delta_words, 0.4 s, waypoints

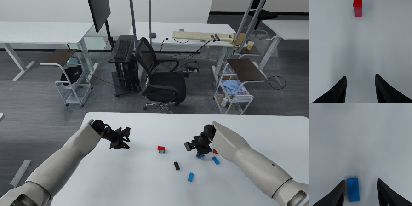R 245 841 400, -20 98 -6, -29 0 96, 44. L -146 782 417, 64 77 -1, -1 0 -100, 38. Base. Camera 887, 0 73 68, 100 0 0

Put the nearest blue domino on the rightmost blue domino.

R right 36 down 14 near 4 ccw 4 tipright 2 open 2 L right 0 open 1 B500500500
